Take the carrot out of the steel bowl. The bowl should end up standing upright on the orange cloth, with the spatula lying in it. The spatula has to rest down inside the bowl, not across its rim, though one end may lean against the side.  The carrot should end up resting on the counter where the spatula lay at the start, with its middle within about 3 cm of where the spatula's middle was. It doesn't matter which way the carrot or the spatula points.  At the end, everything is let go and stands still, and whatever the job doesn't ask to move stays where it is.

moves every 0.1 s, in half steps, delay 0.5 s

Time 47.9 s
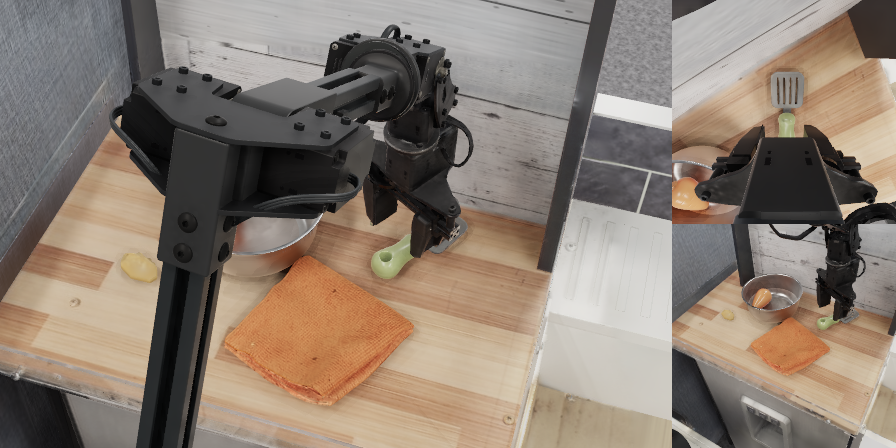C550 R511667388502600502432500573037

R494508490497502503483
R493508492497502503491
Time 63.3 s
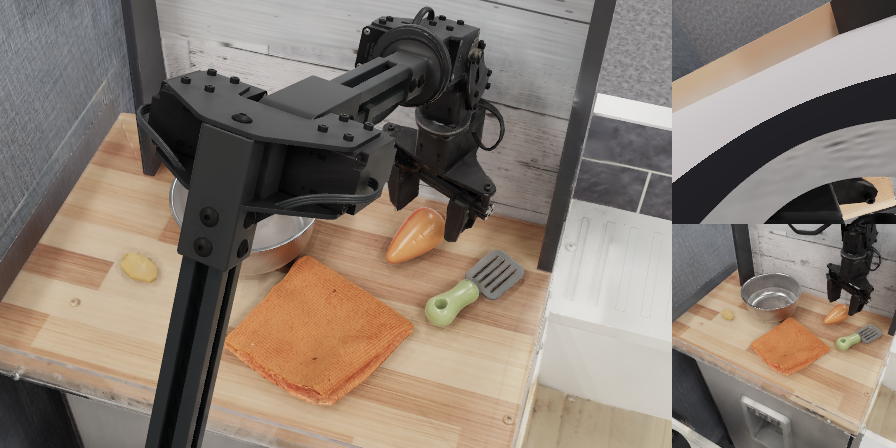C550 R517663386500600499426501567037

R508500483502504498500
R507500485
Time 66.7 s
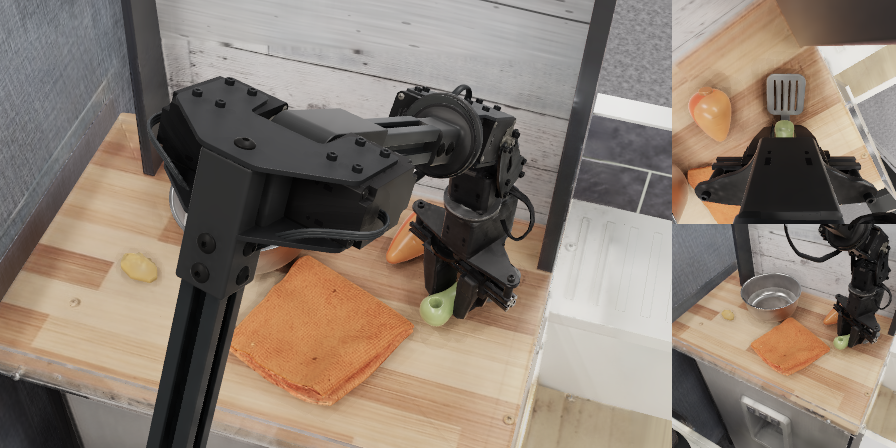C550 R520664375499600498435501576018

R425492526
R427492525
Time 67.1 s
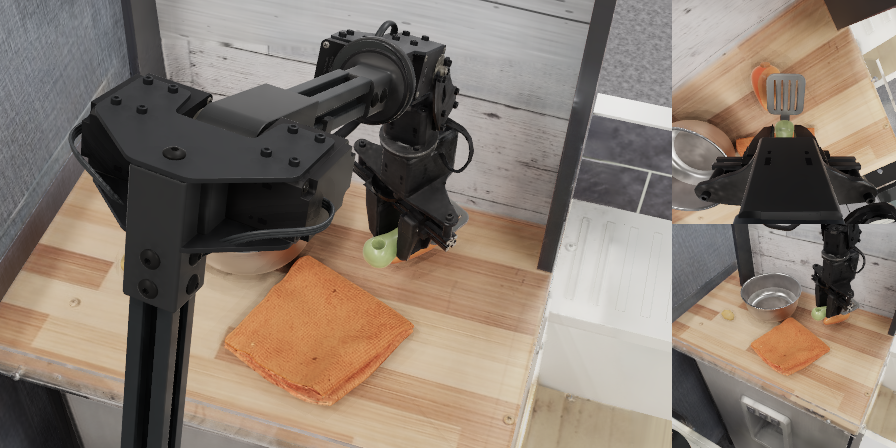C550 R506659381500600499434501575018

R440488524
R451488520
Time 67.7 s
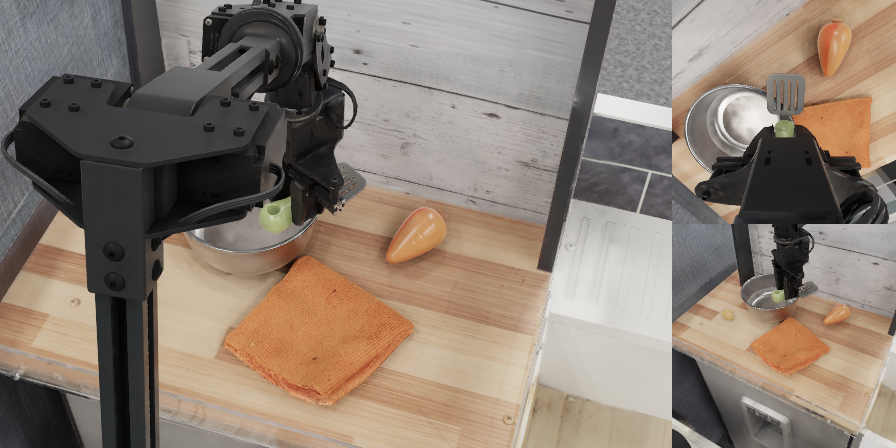C550 R487657388501600500434500575018

R479496510
R479496510
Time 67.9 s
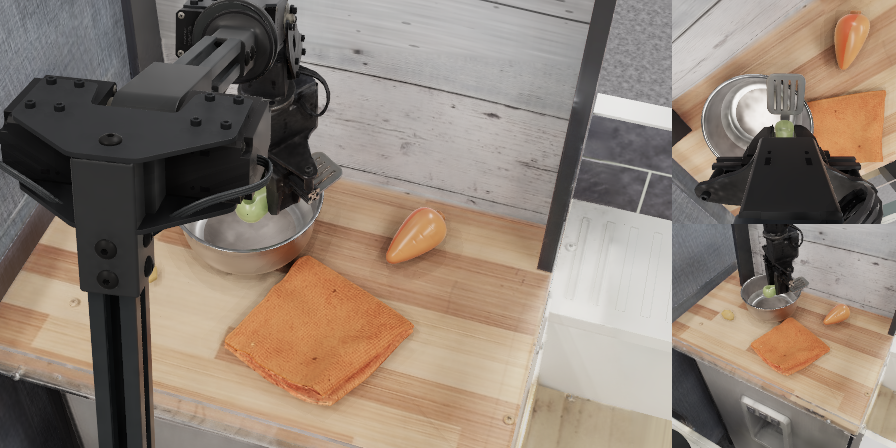C550 R485657389501600501434500575018

R480496508
R480498508
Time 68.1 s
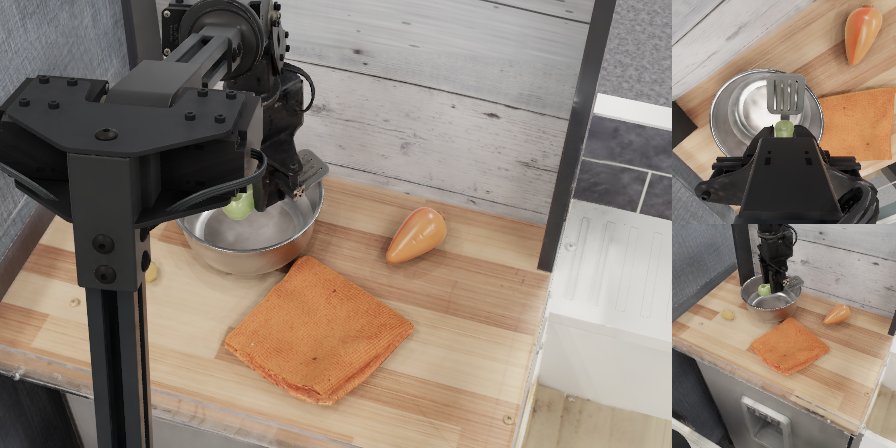C550 R482657390501600501433500575018

R484496507502498500490
R490494506
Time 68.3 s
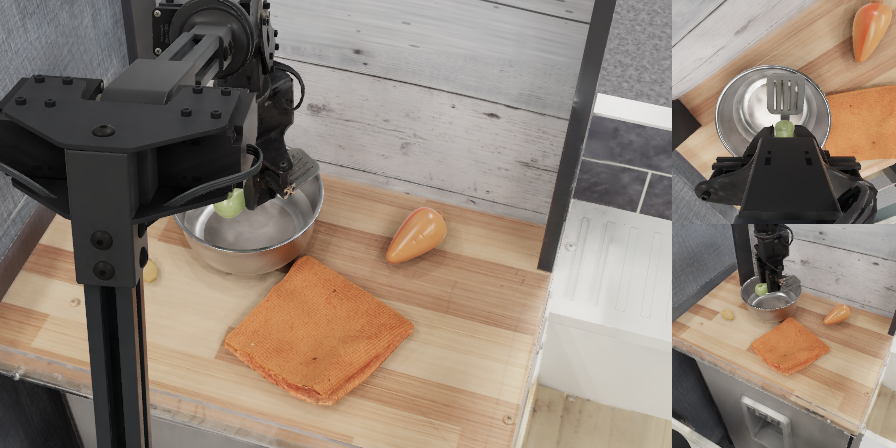C550 R481658390501600501433500575018

R495494505
R495494505
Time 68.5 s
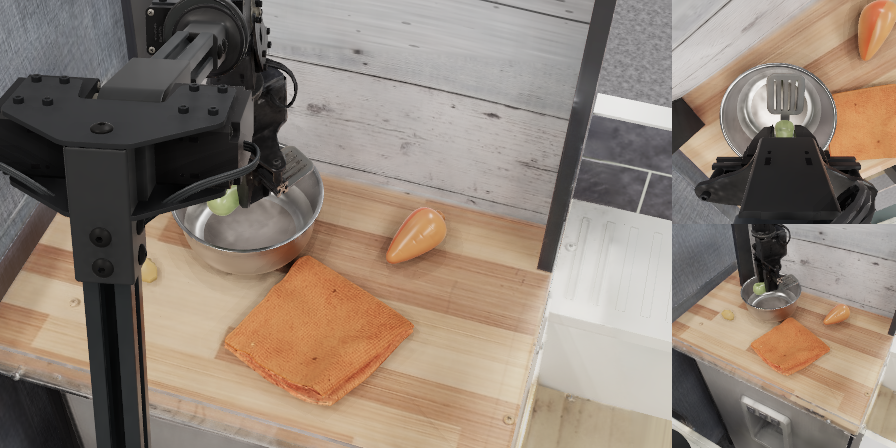C550 R479658391501600501433500575018

R495494505
R495494503
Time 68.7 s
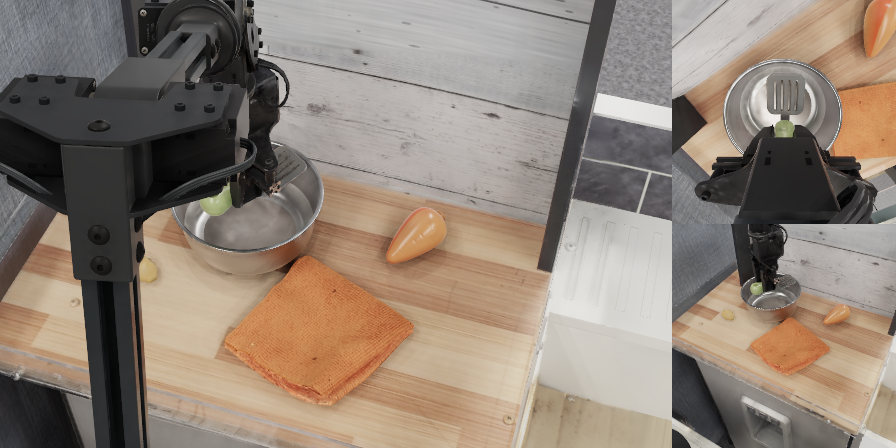C550 R478658391501600500433500574018

R497494503
R498496502
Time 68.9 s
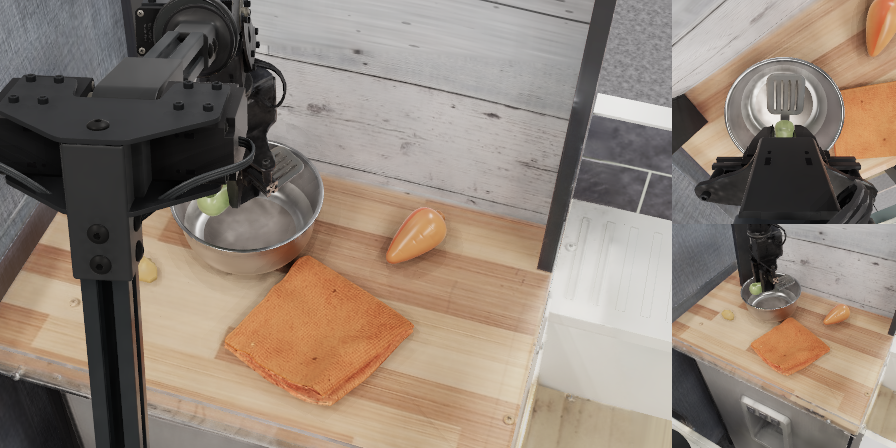C550 R478658391501600500433500574018

hold
R498496502
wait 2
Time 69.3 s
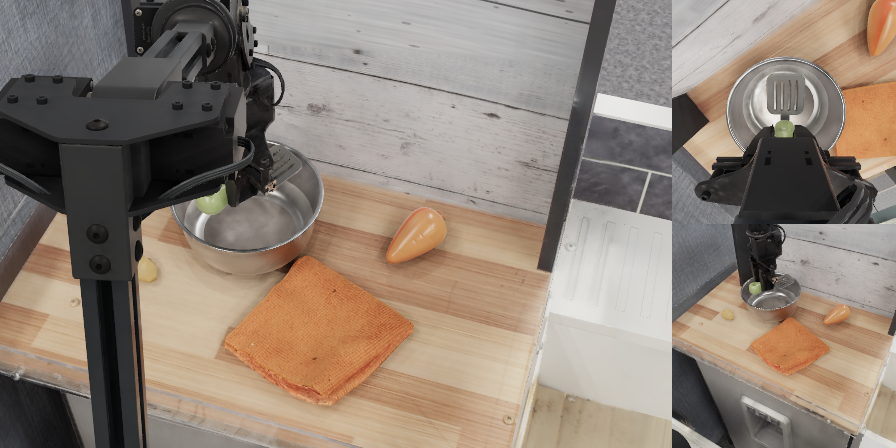C550 R478658391501600501433500574018

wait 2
R501520496
R500538492498500500490
R500536490
R499540487
R498536491
R498534491
R498530491
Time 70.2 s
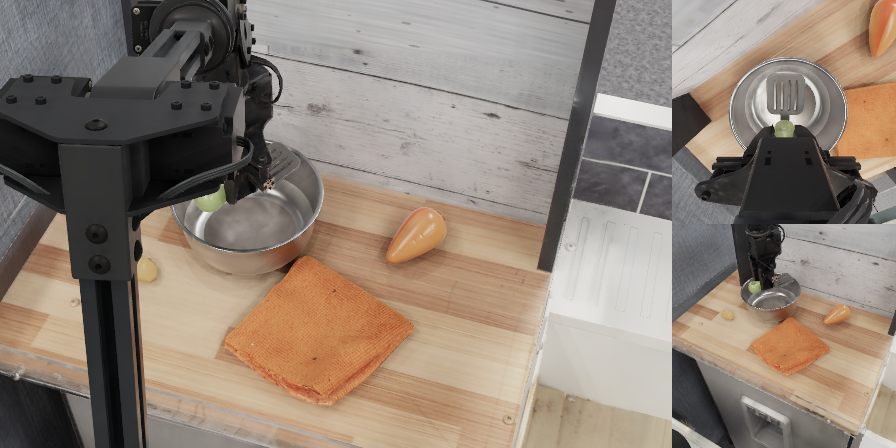C550 R477659392501600502433499574018

R500524492
R500524492
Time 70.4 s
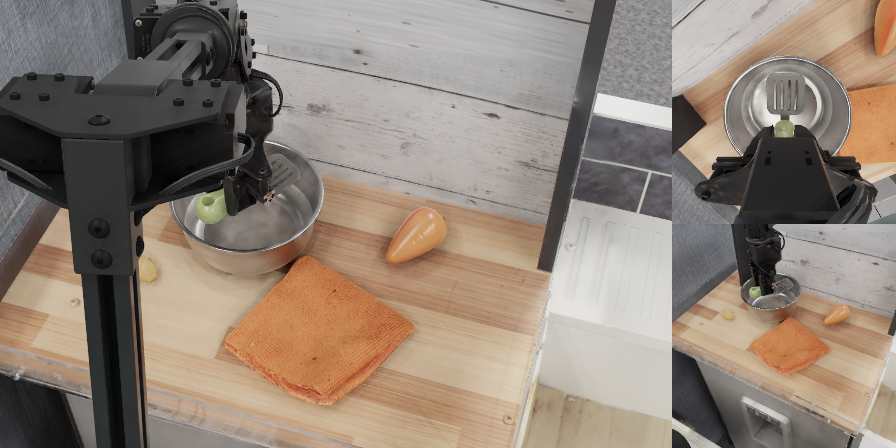C550 R477662392501600501433500574018

R500524492
R500526492
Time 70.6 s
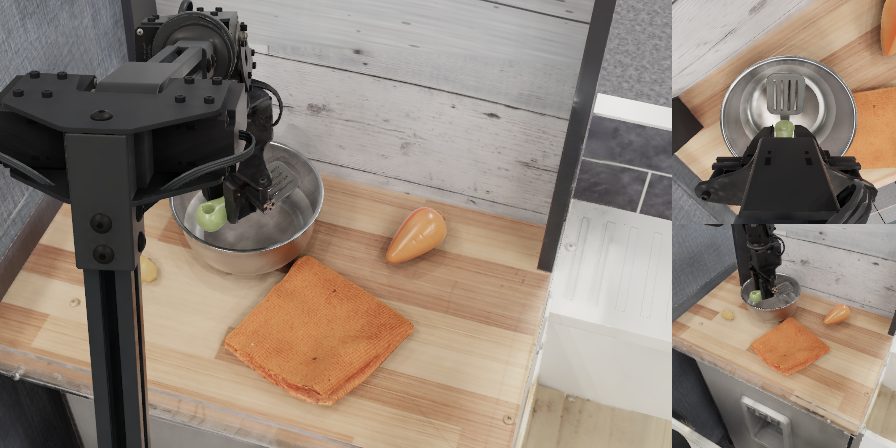C550 R477664391501600501433500574018

R500522492
R500516492496500499514
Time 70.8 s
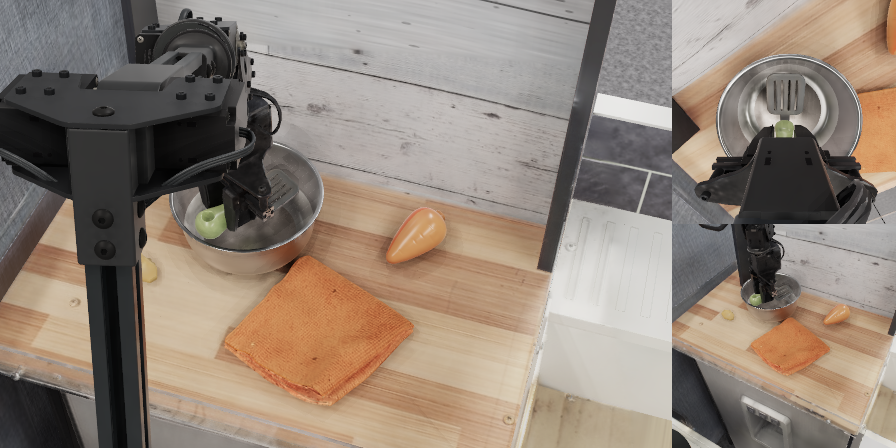C550 R477665391501600501433500574018

R500510492496500499514
R499508494498500500511
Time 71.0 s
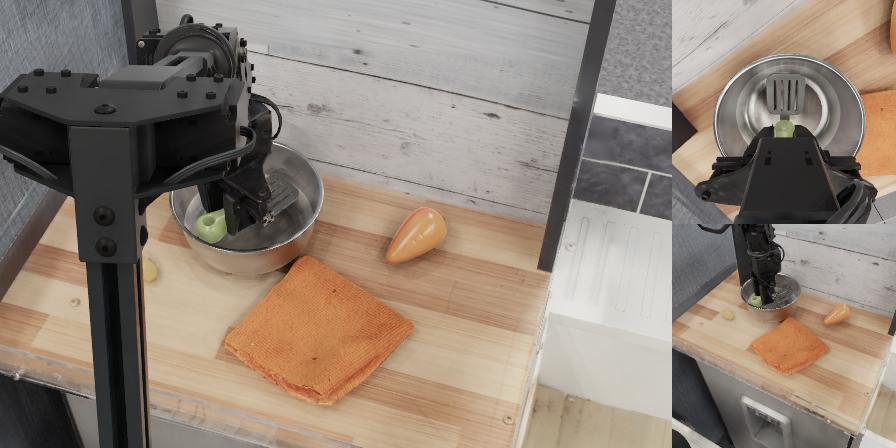C550 R477667391501600501433500574018

R499508494
R499508494
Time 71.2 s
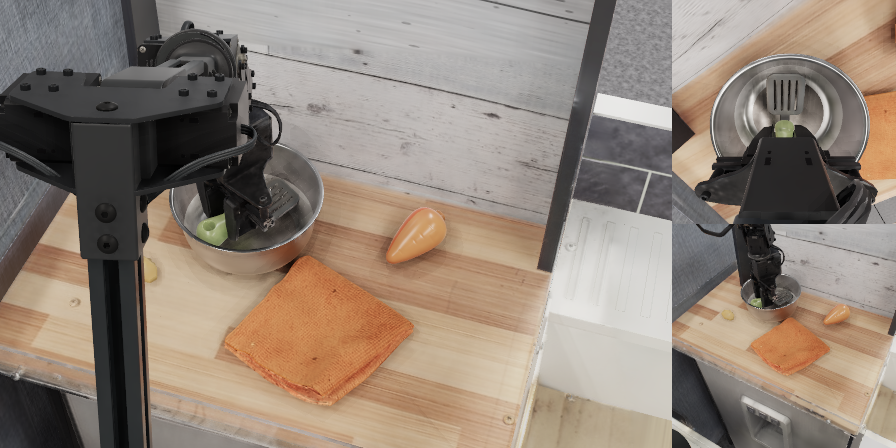C550 R477669391501600501433500574018

R501508494
R501504496
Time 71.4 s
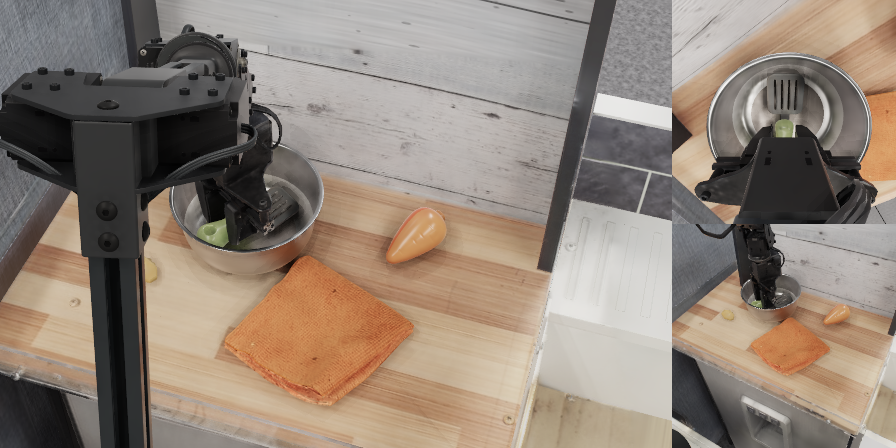C550 R477669391501600501433500574030

hold
hold
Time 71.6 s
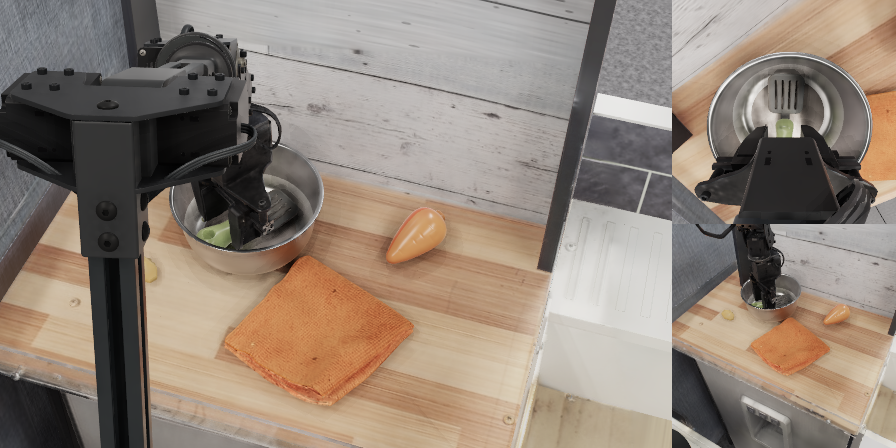C550 R477669391501600501433500574031

hold
hold
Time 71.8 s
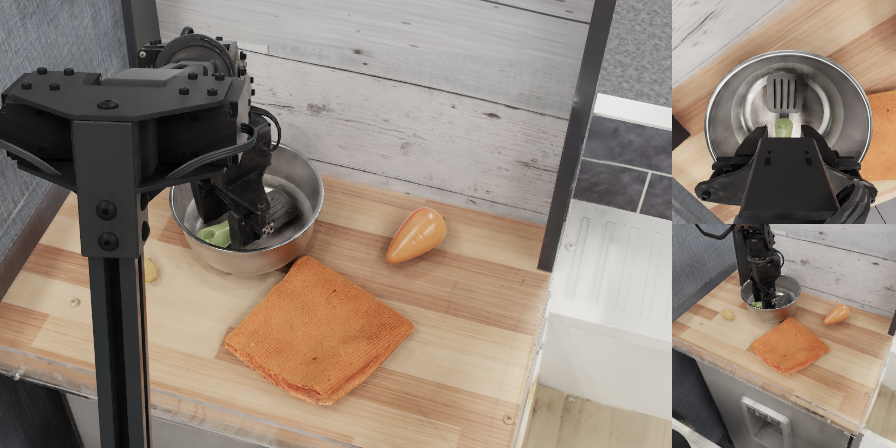C550 R477670391501600500433501574031

R506458501502500502500
R509414504505500505500
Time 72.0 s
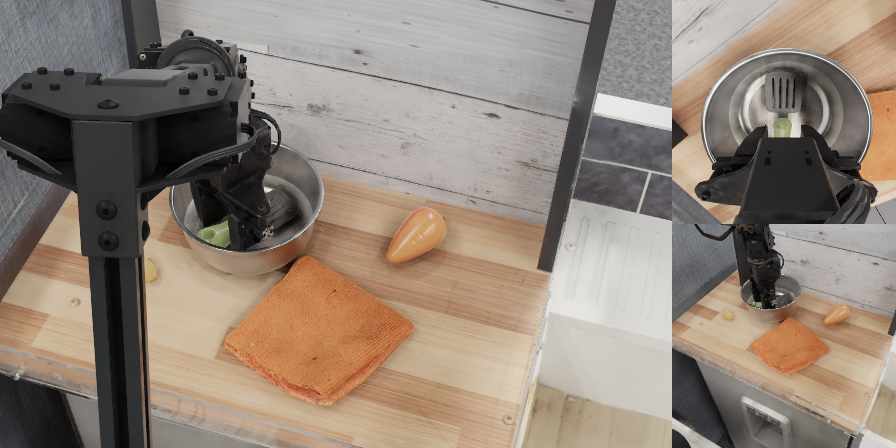C550 R477670390501600500433501574031

R528420492510500508500
R543440489520500513500
R549464480516504512500
R537478481510504508500
R527486488510502508500
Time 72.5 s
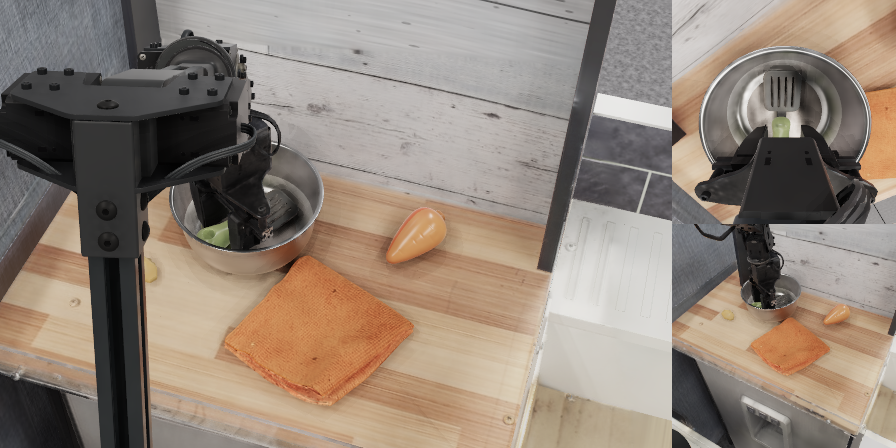C550 R477668389501600498433502574031

R525496489508502508500
R527500490509504506500
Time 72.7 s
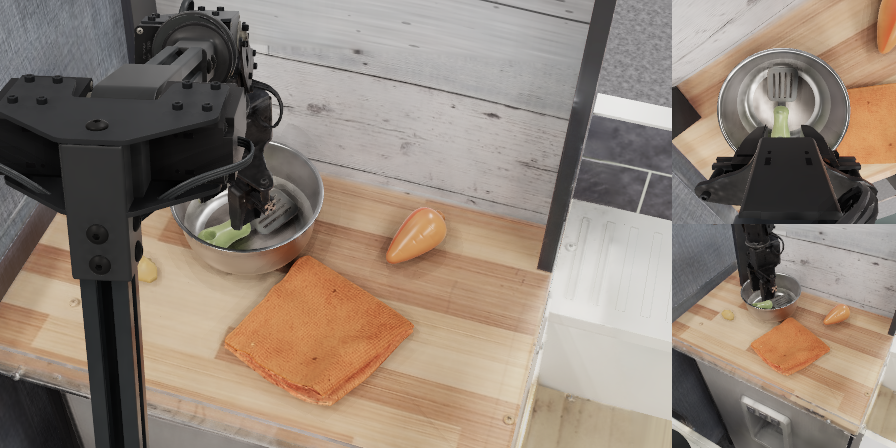C550 R478660389498600502430497572031

R522498493507502506500
R518496494507502506500
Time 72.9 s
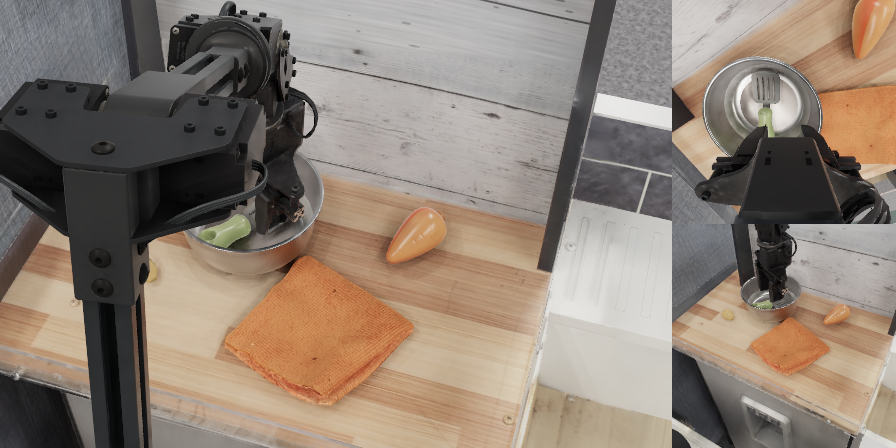C550 R483658386494600506431492572031

R518496494507504506500
R516496493507502506500
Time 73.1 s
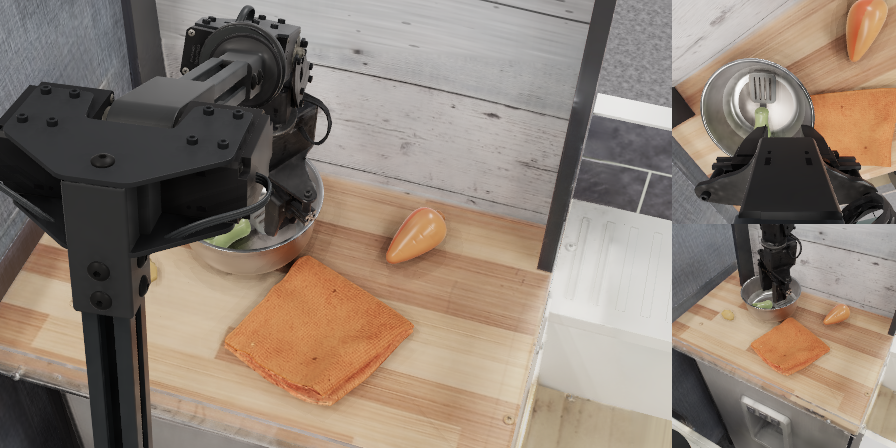C550 R485658385491599508431488571031

R516496493507502504500
R515494497505504503500
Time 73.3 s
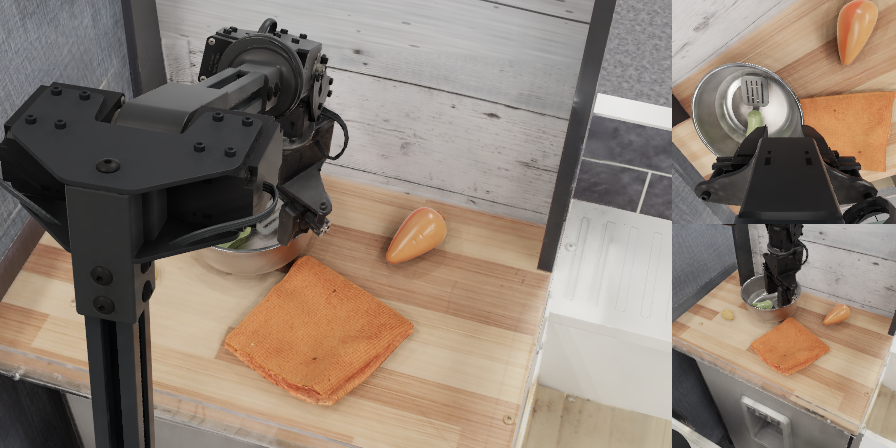C550 R486659384490599510431486571031

R511494498
R506494501
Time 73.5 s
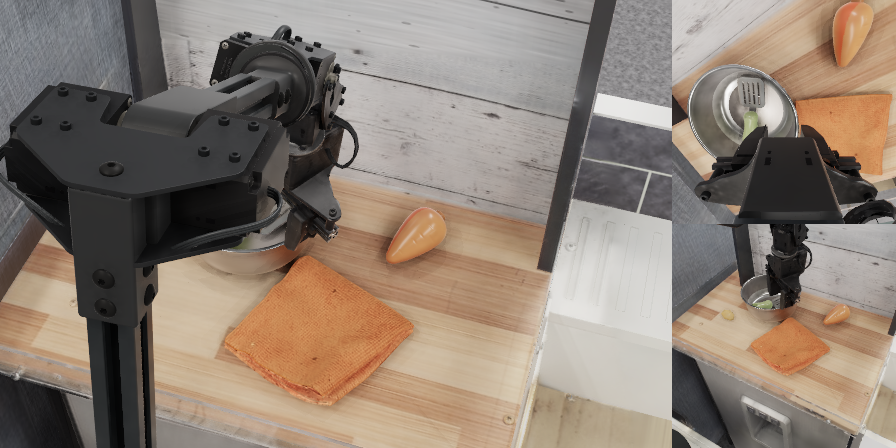C550 R488659383488599511431484571031

R502494500
R503492503
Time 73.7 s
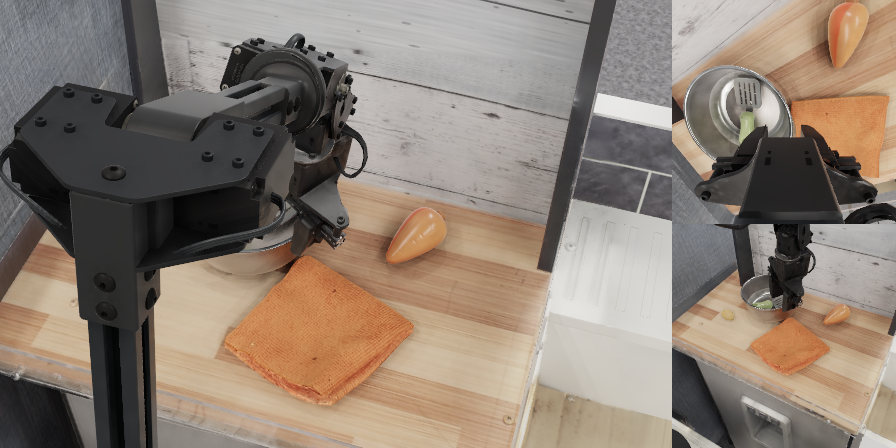C550 R489660383487598513431482570031

R502494500
R504494501
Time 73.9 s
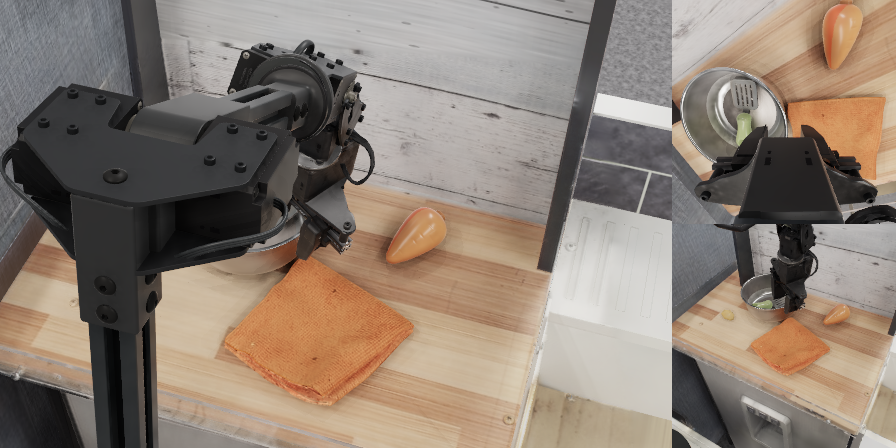C550 R490660382487598513432481571031

R502494502
hold
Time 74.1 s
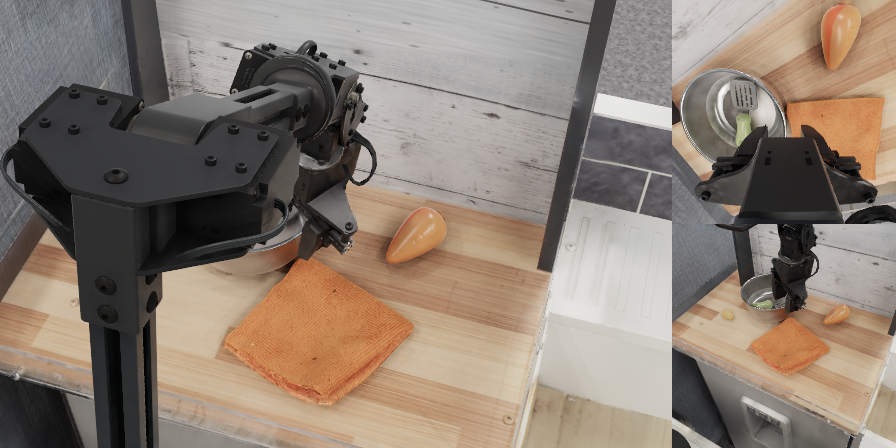C550 R490660382487598513432481571031

hold
hold
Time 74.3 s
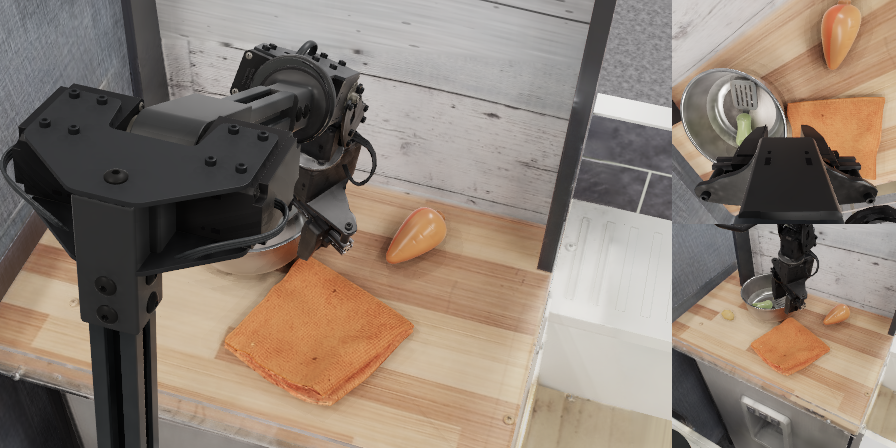C550 R490660382486598514432481571031

R493526505498498500500
R488546508498496500500
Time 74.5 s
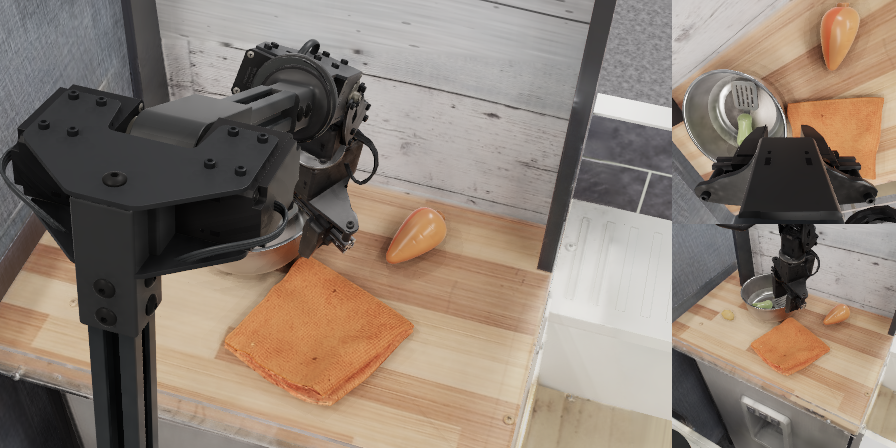C550 R490659382486598514432480571031

R489540506
R490538500496498501500
R491532502
R492524500496498501469
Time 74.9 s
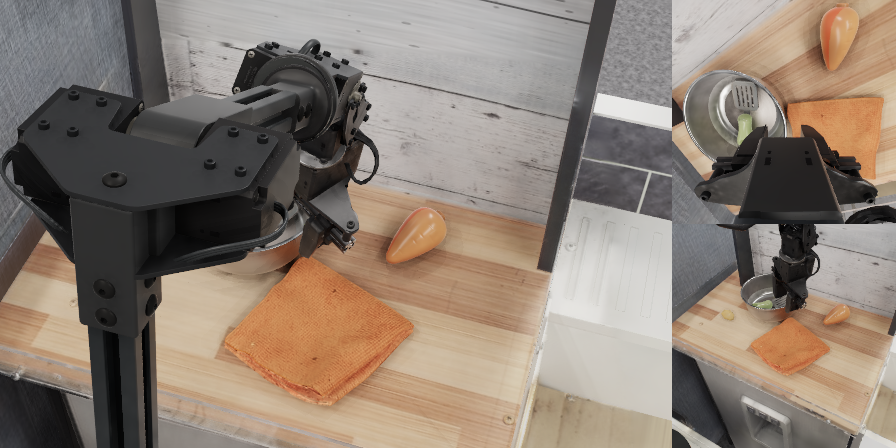C550 R490659383487598516433479571031

R493516496496498501469
R492508498498498502482
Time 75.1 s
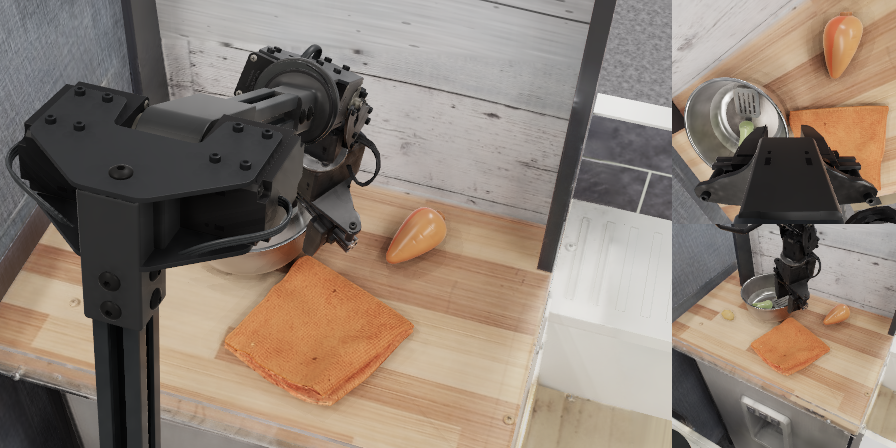C550 R491663384487598516433479571031

R495508497498498502494
R495508497496498501494
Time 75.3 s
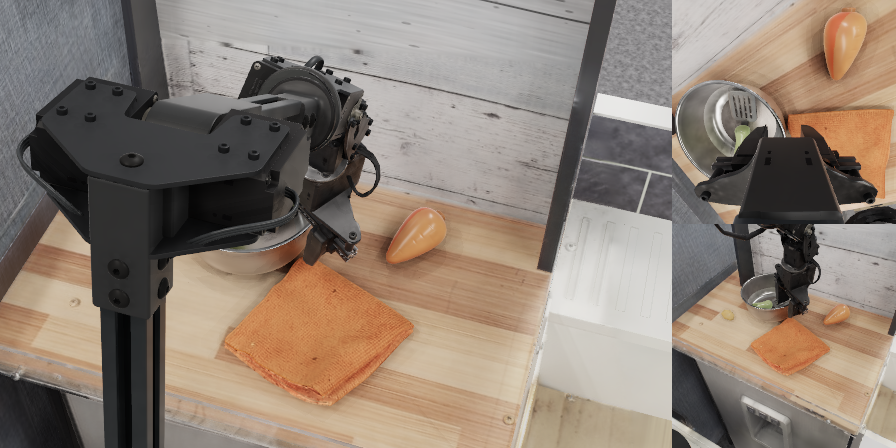C550 R491665385487598517433479571031

R493508496496498501494
R498476502500500500494
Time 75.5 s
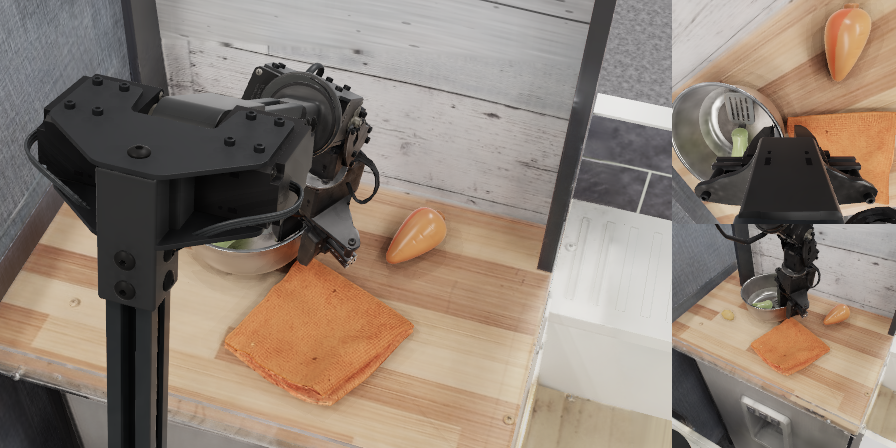C550 R490666385487598516432479571007

R499444504500500498494
R501452504
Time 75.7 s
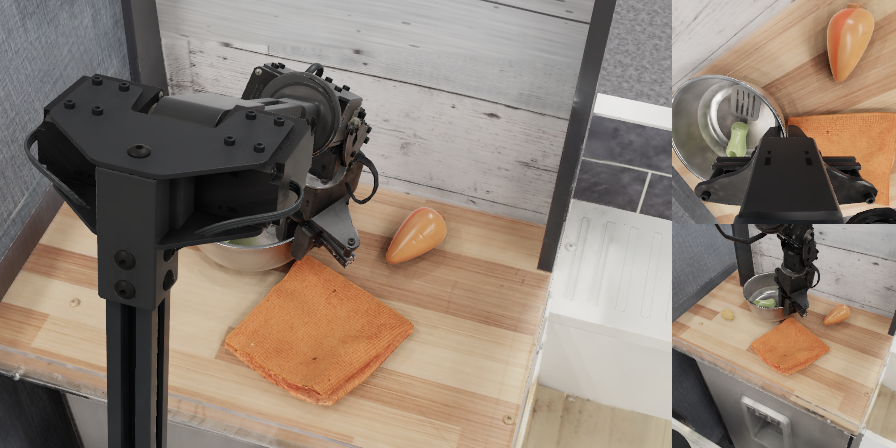C550 R490666385487598516432479571007

R502470509505498495494
R504484509505498497494
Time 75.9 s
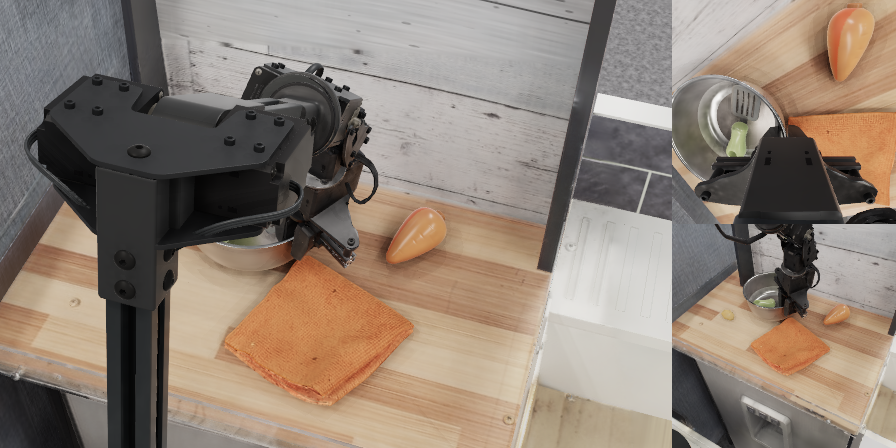C550 R490666385487598516432479571007

R503486507
R503486507
R503486507
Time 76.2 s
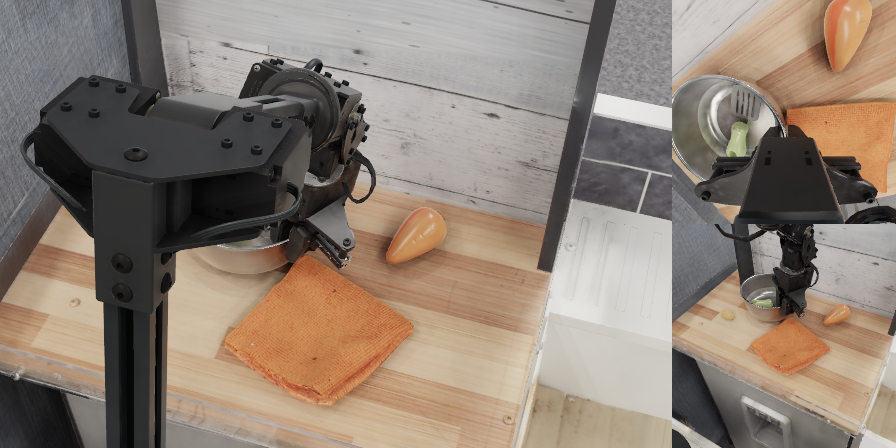C550 R489663384485598513433480572007

R503490505
R500494502
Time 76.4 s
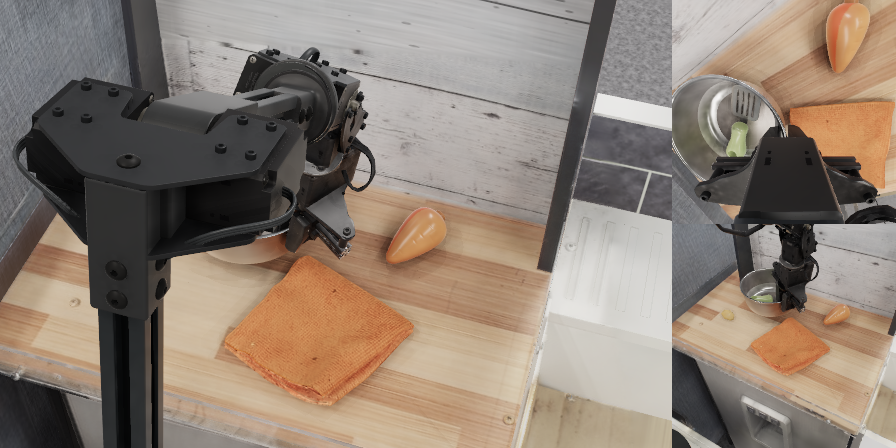C550 R489662384486598513433480572007

R502496502
hold
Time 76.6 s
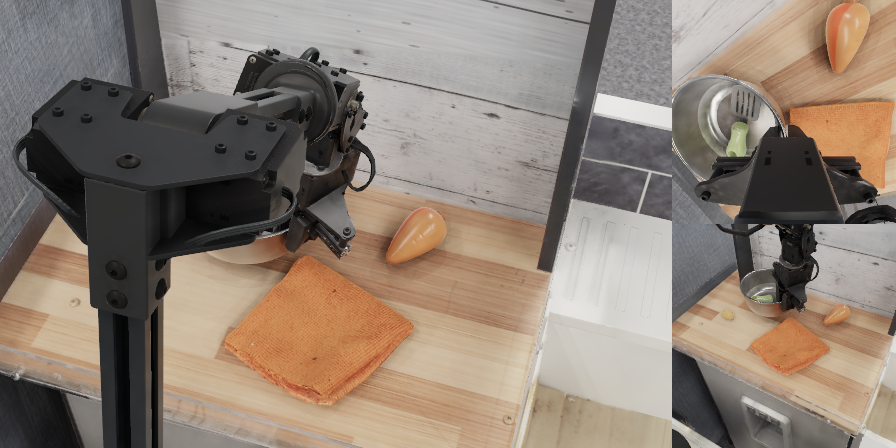C550 R489662384486598514433480572007

hold
hold
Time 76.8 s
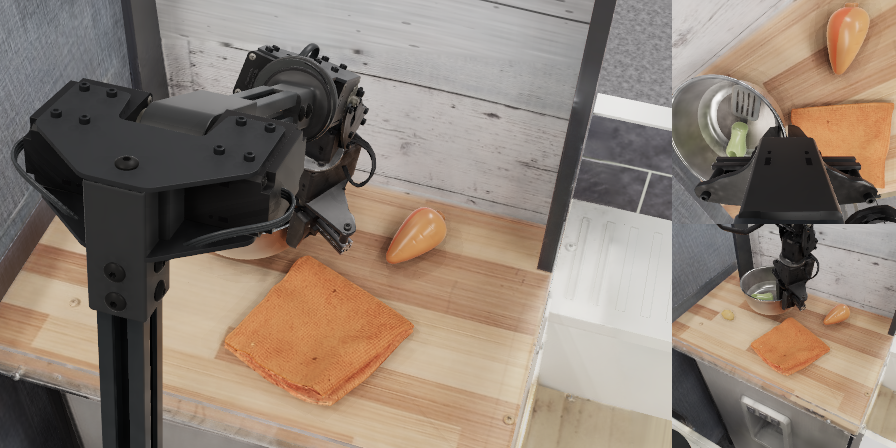C550 R490661384486598515433480571007

hold
R516502475
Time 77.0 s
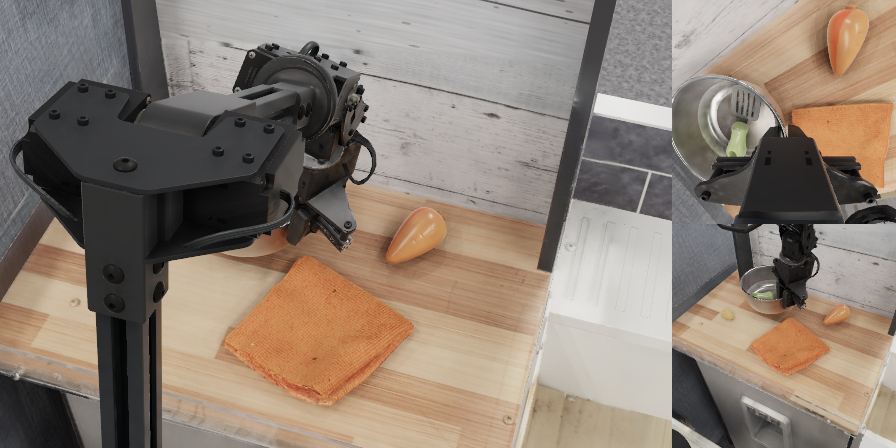C550 R490661384486598515433480571007

R530506447500502500494
R530508447
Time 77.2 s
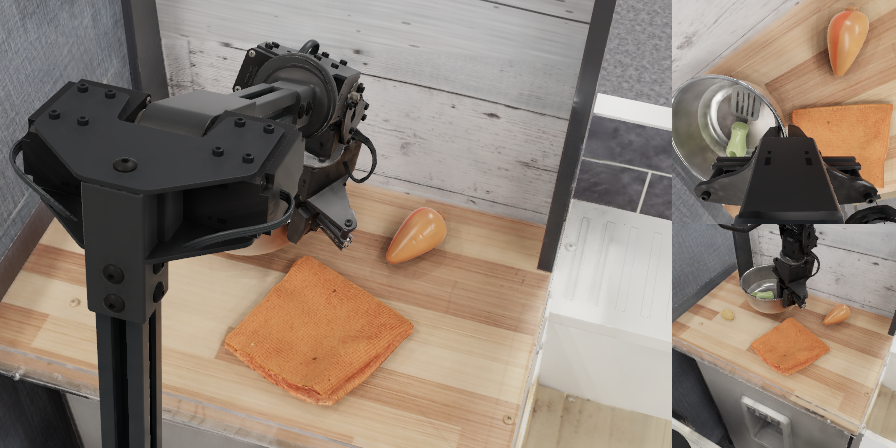C550 R490661385486598515433480571007

R535508442500508502494
R536504438
R537506432500506502494
R524506458502506502494
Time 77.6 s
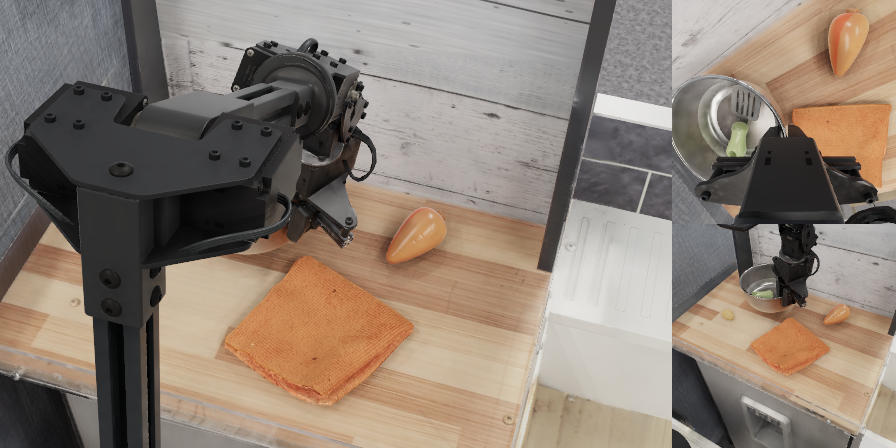C550 R490660381486598514430480569007

R518508465502506502494
R519510461
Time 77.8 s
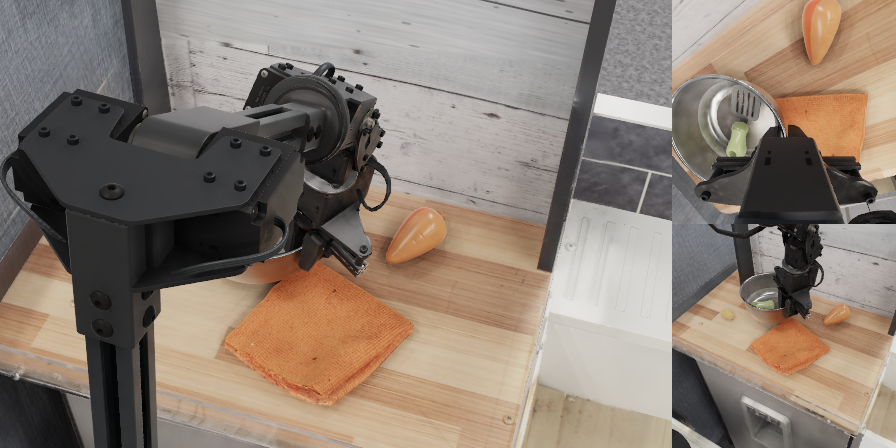C550 R494661376487598514430481569007

R522510458500506502494
R517508467500508502494
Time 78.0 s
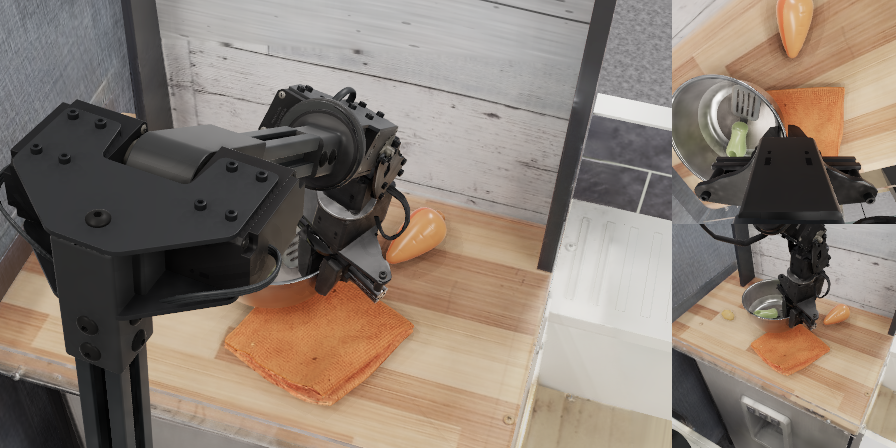C550 R497661369486598513430481569007

R512506474502506500494
R509508479
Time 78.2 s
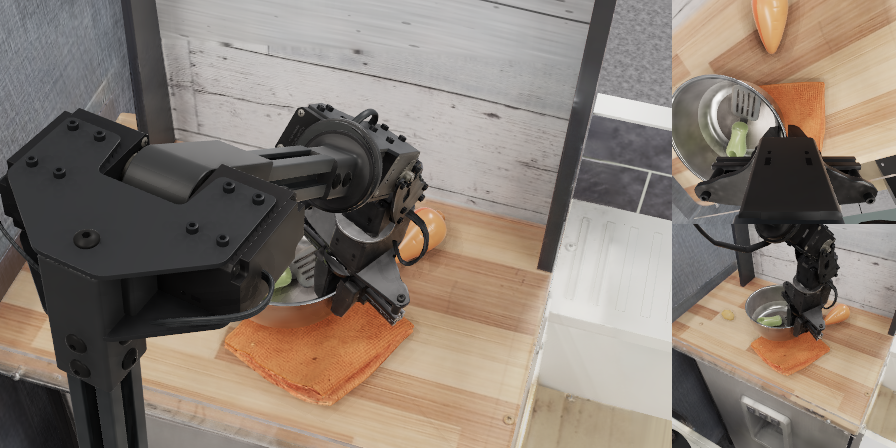C550 R498661367486598514430480569007

R505514485
R503518488499504504494
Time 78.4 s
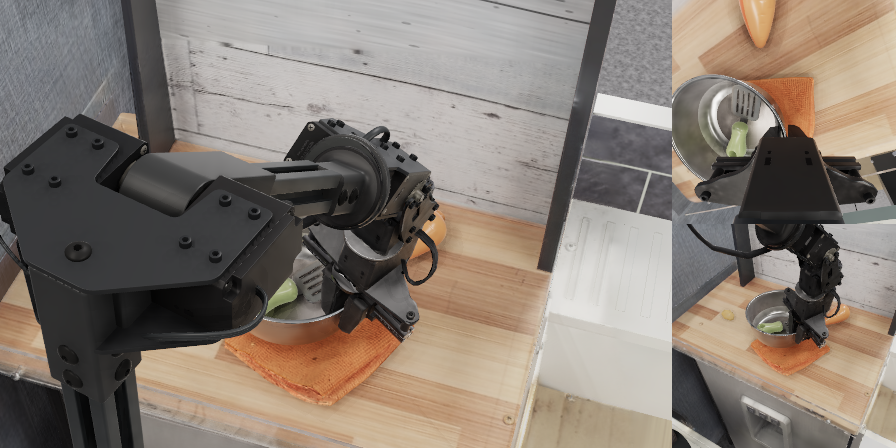C550 R500661364486598514430480569007

R499520487497504503494
R498522489497506503494
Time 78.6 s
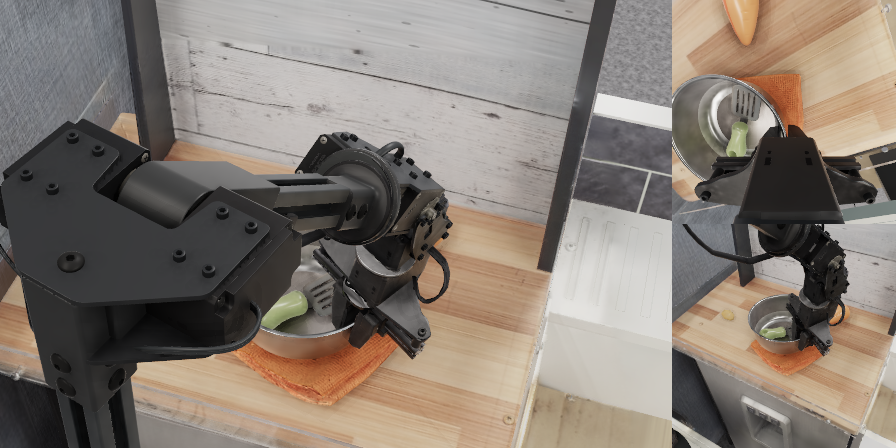C550 R502662361486598514431481569007

R498524489497506505494
R498518489497504503524
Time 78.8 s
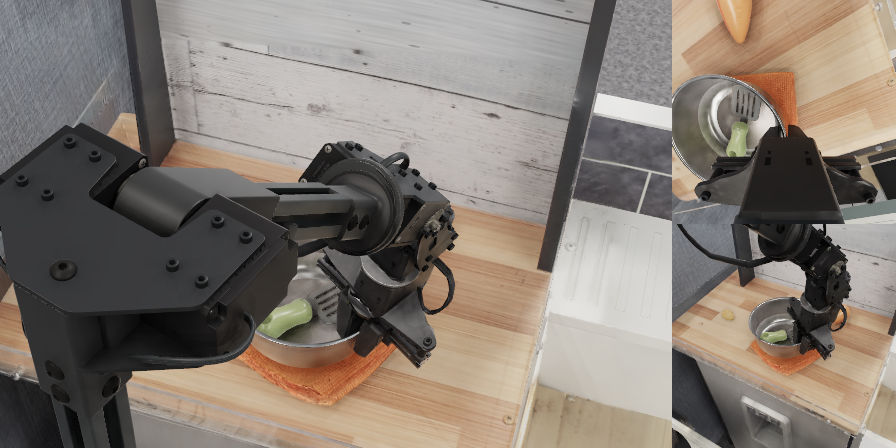C550 R503662360487598515431480569007

R498514491497504503524
R497512493497504503518
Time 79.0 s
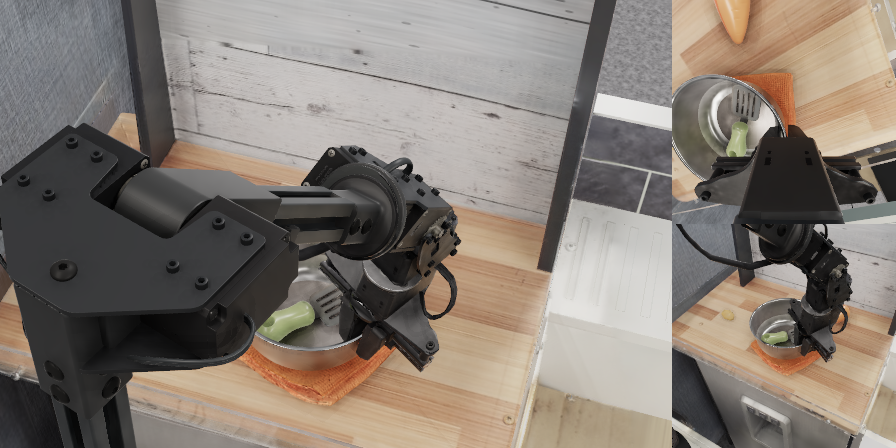C550 R503662360487598515430480569007

R498512491
R500512492
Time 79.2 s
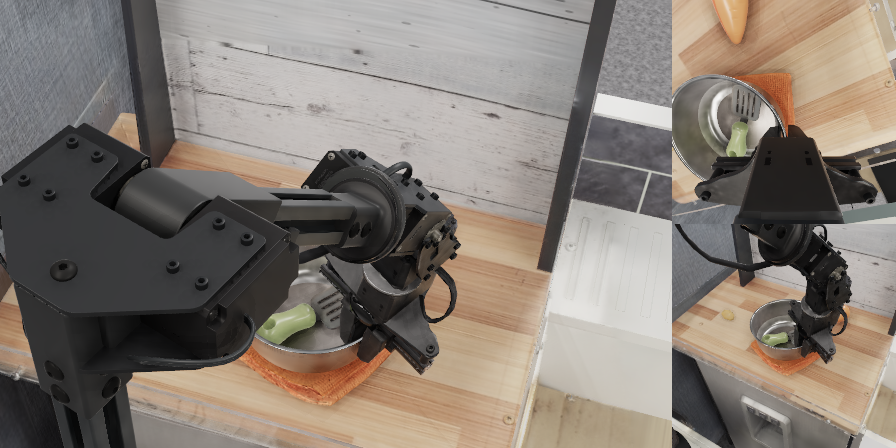C550 R503663360487598516431480569007

R498512491
R497508493
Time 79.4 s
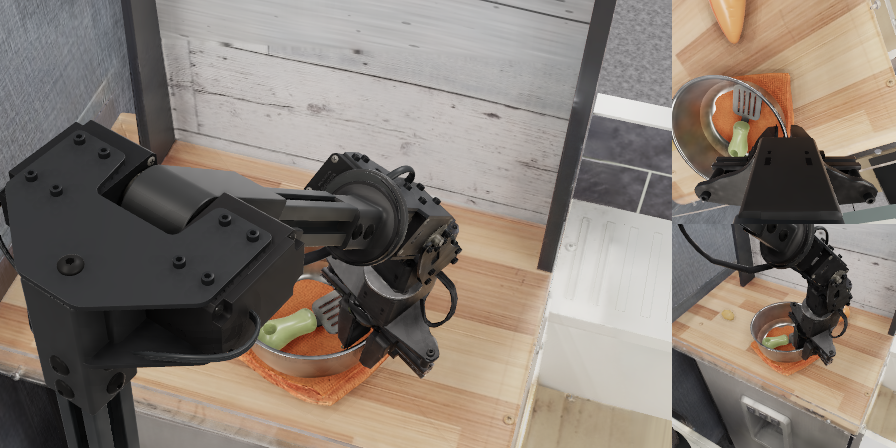C550 R503663359487598515431480569027

R499504496
R500504498
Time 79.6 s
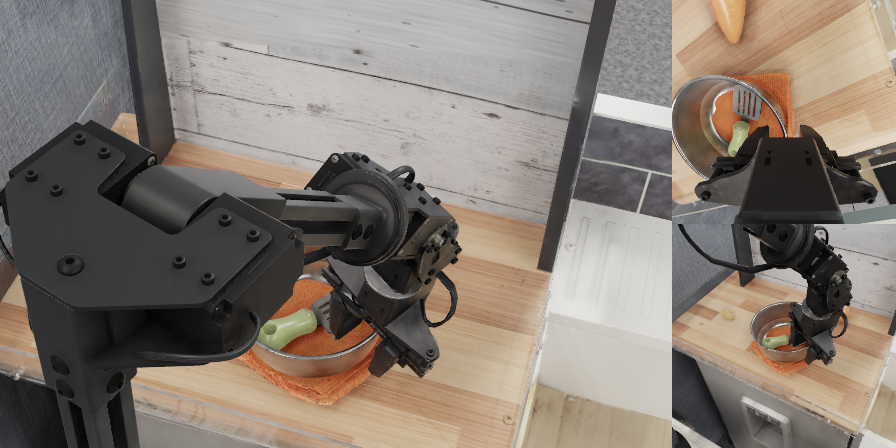C550 R503663359487598515431480569029

hold
hold
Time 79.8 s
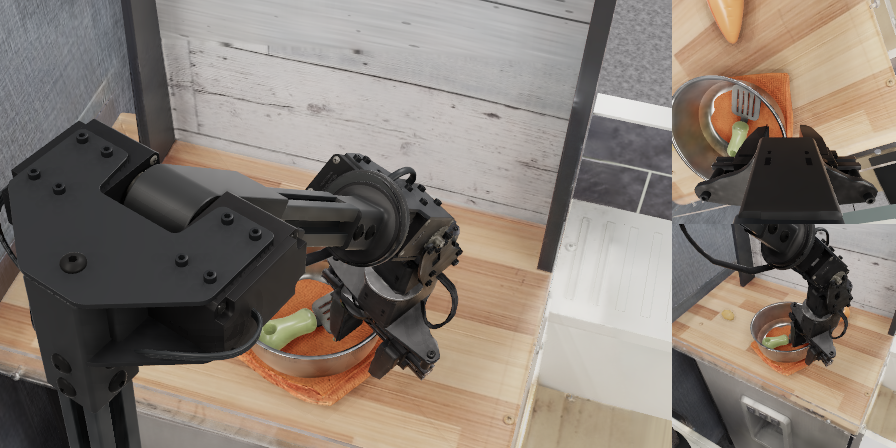C550 R503664359486598515432480570029

hold
hold
